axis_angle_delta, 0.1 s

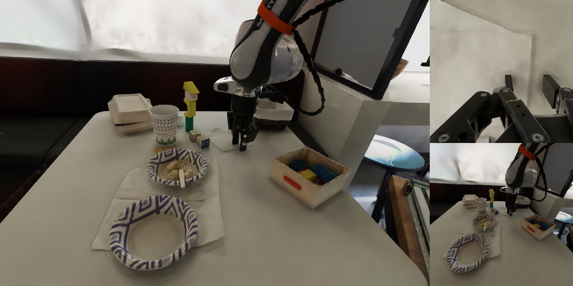R 542 -142 15, 0 0 -100, -86 52 0, 40. Camera 322 419 366, 42 -75 -51, -86 -51 6

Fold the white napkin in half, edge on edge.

position: 0.0 -0.1 -0.8; rotation: -0.85 -0.21 0.49 0.1; gripper: 3.6
